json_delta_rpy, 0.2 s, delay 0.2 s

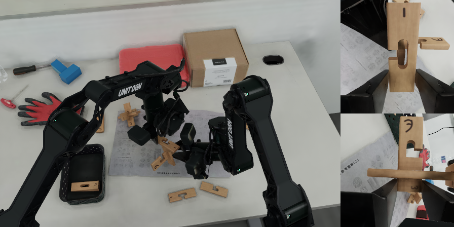R 281 -74 121, 28 88 -38, 40 25 88, 29. L 308 -33 170, -23 -7 -97, -69 72 11, 28. Camera -136 -28 949, 56 -5 -83, -9 -100 0

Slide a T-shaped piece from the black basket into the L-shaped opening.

{"right": {"grip": 0.00}, "left": {"position": {"x": 3.9, "y": 1.2, "z": -2.1}, "rotation": {"roll": -0.1, "pitch": 0.1, "yaw": 0.0}, "grip": 0.00}}
